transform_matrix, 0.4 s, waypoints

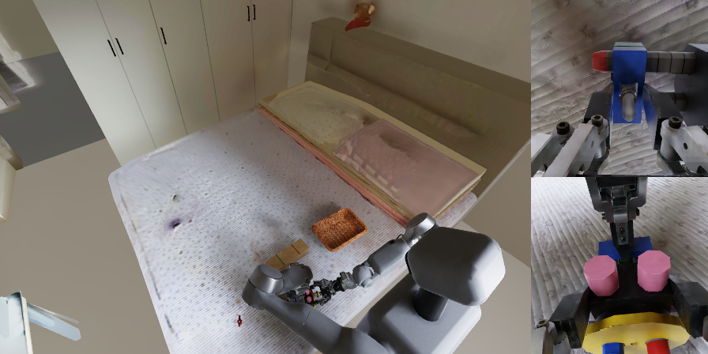R 340 50 78, 37 78 -50, 90 -43 1, 64. L 369 111 62, 2 2 -100, -44 -90 -3, 24. Camera 41 520 1495, 56 -40 -73, -58 -81 0
right matrix: 0.206 0.904 0.373 0.340 0.457 -0.426 0.781 0.050 0.865 0.009 -0.501 0.078; gripper: 0.064
left matrix: 0.899 -0.438 0.022 0.369 -0.438 -0.899 0.018 0.111 0.012 -0.026 -1.000 0.062; gripper: 0.024

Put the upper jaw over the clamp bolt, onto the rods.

right matrix: 0.210 0.902 0.378 0.340 0.464 -0.433 0.773 0.049 0.860 0.013 -0.509 0.077; gripper: 0.044
left matrix: 0.899 -0.437 0.021 0.370 -0.437 -0.899 0.014 0.111 0.012 -0.022 -1.000 0.063; gripper: 0.035
